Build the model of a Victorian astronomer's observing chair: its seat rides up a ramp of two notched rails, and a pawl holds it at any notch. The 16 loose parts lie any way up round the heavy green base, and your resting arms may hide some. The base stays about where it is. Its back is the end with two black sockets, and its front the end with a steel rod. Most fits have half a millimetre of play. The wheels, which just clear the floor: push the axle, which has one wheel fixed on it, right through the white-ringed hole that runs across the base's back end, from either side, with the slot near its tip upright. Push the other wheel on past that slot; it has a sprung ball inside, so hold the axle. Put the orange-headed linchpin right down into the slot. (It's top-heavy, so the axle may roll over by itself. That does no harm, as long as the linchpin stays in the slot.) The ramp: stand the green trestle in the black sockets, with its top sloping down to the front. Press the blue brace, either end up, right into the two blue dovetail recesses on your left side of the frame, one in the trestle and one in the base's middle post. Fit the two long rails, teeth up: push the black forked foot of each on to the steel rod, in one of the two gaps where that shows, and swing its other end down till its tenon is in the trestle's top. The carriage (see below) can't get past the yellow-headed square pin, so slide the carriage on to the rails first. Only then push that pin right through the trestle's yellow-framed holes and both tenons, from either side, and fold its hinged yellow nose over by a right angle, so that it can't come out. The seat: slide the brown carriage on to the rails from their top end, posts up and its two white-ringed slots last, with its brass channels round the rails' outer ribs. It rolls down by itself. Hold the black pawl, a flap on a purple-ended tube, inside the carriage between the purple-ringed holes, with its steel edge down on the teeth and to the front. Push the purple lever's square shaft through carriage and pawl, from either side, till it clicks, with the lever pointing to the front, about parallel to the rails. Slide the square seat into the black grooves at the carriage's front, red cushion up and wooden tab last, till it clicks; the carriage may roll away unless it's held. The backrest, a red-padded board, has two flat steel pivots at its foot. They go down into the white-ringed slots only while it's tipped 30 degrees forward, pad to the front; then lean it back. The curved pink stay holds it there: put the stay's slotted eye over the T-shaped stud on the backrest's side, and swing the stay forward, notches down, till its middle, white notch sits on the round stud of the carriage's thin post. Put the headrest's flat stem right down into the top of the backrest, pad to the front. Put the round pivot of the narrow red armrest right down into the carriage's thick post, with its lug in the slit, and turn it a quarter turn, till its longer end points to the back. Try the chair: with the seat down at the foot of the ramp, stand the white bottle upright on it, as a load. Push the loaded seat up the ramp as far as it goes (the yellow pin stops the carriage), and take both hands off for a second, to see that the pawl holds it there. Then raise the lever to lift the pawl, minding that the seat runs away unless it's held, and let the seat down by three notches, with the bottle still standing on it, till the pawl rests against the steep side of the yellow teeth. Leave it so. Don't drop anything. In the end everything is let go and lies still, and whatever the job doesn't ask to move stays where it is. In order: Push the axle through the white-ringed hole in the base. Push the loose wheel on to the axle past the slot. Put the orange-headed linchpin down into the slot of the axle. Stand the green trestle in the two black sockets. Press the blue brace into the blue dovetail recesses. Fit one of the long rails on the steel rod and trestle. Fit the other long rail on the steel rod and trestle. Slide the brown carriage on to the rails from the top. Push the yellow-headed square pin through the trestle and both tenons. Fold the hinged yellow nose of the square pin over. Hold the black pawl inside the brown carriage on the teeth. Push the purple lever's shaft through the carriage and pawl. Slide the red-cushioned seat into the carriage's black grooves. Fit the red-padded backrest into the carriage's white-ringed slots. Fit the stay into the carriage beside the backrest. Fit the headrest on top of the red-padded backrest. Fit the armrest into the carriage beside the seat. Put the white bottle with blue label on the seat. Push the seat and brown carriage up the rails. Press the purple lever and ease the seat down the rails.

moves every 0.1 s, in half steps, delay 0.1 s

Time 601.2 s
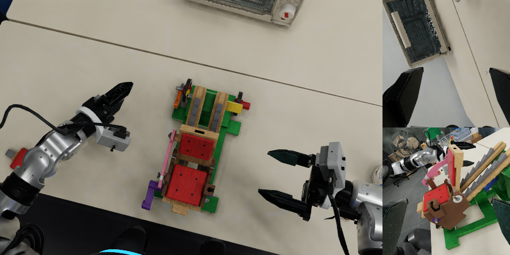C575 R530655272407512534535547581081e560633216 L462682320553541574458589481068e412664248

R542496478496518499500 L434522535477462515500
R542498478495518497500 L432518534477462515500
R540498477495520497500 L432516526474464514500
R540498477493520497500 L429516522474462514500
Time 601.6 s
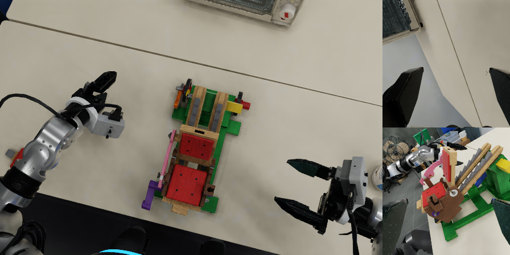C575 R536653268411513543544547577081e559629210 L451686325532556576456580459068e413663250

R539498475493518497500 L429516514476462512500
R539500475493518497500 L426514510476460512500
R539500475493520497500 L429514504476462510500
R539498475493520495500 L428512500476460510500
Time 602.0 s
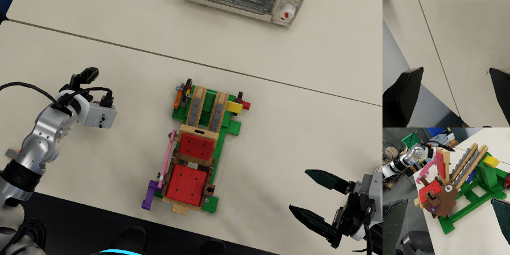C575 R543651265416516552552547571081e558625206 L440690327511570571462569438068e414662252

R537498473493520495500 L429514494475460508500
R537498473493520495500 L430512491477460507500
R537498473493520495500 L433512486477460507500
R537500471491520496500 L435510484477460507500
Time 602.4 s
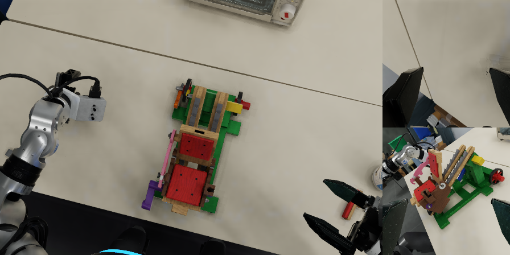C575 R548649261422519560561545566081e556622202 L429694324494581559476556421068e415661254

R538504469489522496500 L436508480477460507500
R536502469489522496500 L437506475479460507500
R531502473491518498500 L442504472479458505500
R525502476491516498500 L444500470479458505500
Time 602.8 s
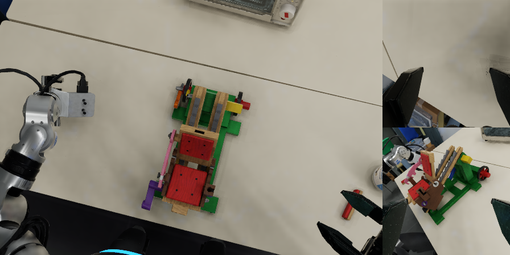C575 R553647257429523567569545557081e554620198 L420696320479588543494543410068e416660256

R519504483494510499500 L445496467480458504500
R514508489494508499500 L451496464480458504500
R508508492494506501500e502512489 L453490463482456502500
R509508494494506501500e501514487 L457488463482456502500
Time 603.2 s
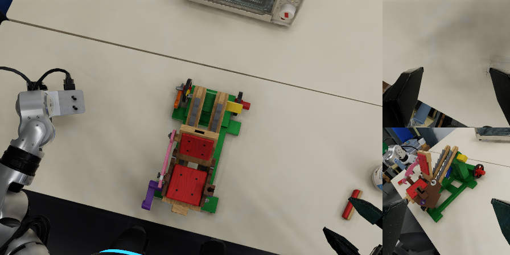C575 R554646256431522569570544557081e553619197 L412697313471592524517530406068e417658257

R510518490490506500500 L460486460482456502500
R513528487486506501500 L464484459484456502500e496468509
R510516492492506500500 L468482460485454499500e494462510
R509512494494504499500 L477486454485454495500
